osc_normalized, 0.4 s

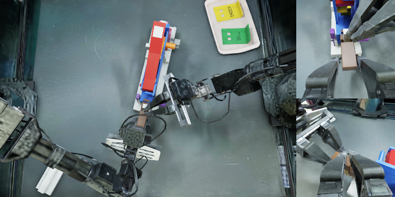R -48 10 112, -26 93 -26, 96 27 -1, 0. L -70 28 69, 84 -25 -48, -28 -96 1, 23. Camera -199 8 874, 24 0 -97, -4 -100 -1

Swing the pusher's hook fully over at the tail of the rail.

[0.054, -0.012, -0.069, 0.002, 0.003, -0.160, 1.00, 0.000, 0.000, 0.000, 0.000, 0.000, 0.000, 1.00]
